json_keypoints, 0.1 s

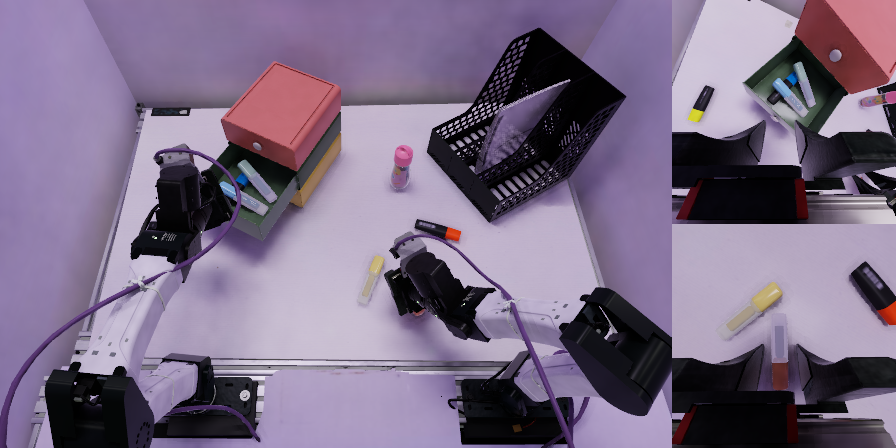R 226 -104 23, 64 38 -67, 52 -86 1, 50. L 333 282 190, 84 6 -54, 23 -94 25, 45. Camera -171 25 972, 50 2 -86, 1 -100 -1
{"right": {"points": [149.0, -149.3, 102.7, 207.6, -73.6, 22.3, 244.0, -133.8, 22.9]}, "left": {"points": [232.4, 274.9, 255.4, 340.4, 251.6, 198.4, 325.3, 312.9, 182.1]}}

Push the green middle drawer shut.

{"right": {"points": [149.1, -149.4, 102.7, 207.7, -73.8, 22.2, 244.1, -133.8, 22.9]}, "left": {"points": [216.8, 296.5, 237.6, 324.7, 248.0, 198.9, 328.7, 312.3, 185.5]}}
